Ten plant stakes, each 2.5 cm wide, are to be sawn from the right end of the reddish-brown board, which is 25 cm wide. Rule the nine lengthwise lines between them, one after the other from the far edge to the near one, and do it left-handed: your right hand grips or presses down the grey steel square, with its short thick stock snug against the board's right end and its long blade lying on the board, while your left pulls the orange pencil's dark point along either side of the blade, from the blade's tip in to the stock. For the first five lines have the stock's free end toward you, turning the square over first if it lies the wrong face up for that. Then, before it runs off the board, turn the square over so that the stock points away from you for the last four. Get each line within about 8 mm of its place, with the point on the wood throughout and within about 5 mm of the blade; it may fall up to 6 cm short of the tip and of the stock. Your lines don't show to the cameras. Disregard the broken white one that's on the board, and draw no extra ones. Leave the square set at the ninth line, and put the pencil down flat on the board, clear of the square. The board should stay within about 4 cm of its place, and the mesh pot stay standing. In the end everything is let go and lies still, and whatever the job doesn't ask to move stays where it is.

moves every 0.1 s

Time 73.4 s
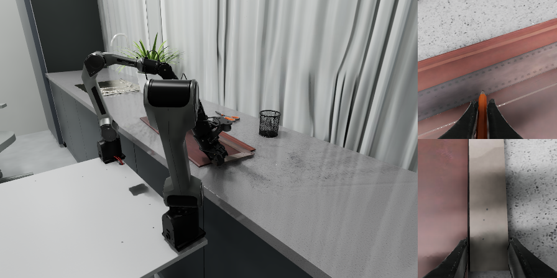C523 R509606445539588528556502417032 L484592530556582512522499402007

R500504499499502500490 L461528554499480511494
R500504499 L477525534499488509494
R501503499 L488519517500494508494
R502503499 L495513506500498506494
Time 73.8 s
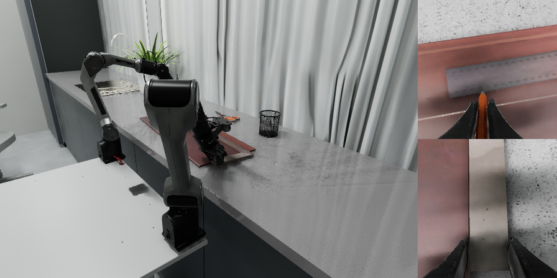C523 R508606445538588528555502417032 L477595540550585518536499407007

R502503499 L497513503500499506494
R501503500 L497513502500500506494
R500503501 L497513502500500506494
R499502502 L498512502500500505494
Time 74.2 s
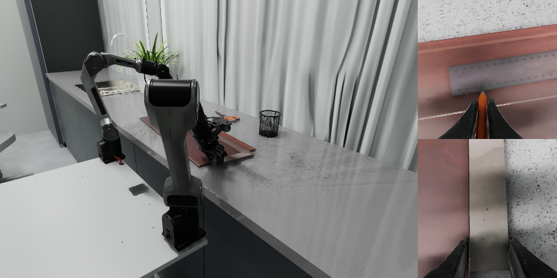C523 R508606445539588528555502416032 L477596541548585519536500407007

R499502503 L498510500500500504494
R499502502 L498506499
R499502501 L499503499
R499502501 L499502499
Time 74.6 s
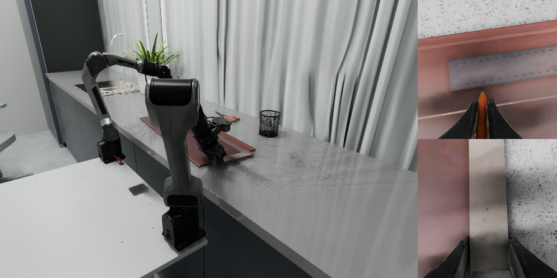C523 R508606446539588527554502416032 L476598541546587519536501407007

R500502501
hold
hold
hold
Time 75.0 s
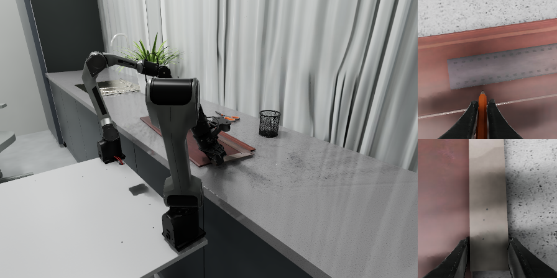C523 R508606446539588527554502416032 L476598541546587519536501407007

hold
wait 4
L502502499499501500494
L504504499
L504505499
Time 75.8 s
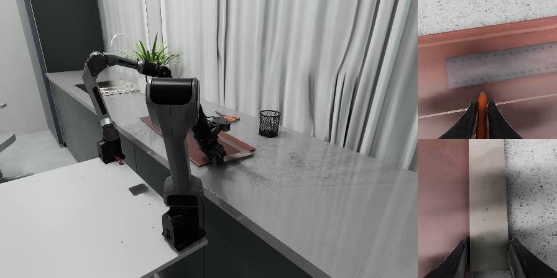C523 R508606446539588527554502416032 L476599541545587519536501407007

L503505499
L503503499
L504501500
L503501499
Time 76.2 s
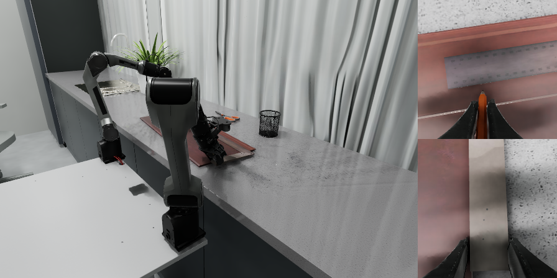C523 R508606446539588527554502416032 L476600541545587519536501407007

L503501499
L503501499
L503501499
L502501500
hold
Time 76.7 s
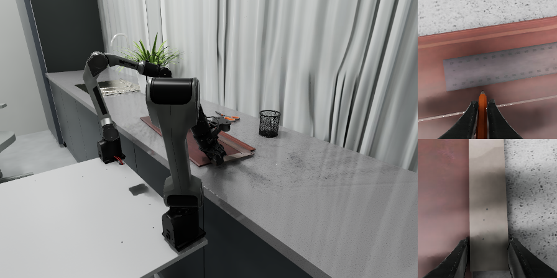C523 R508606446539588527554502416032 L477600541546587518535501406007

hold
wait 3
L501499501
L503497502
L505497499501501500494
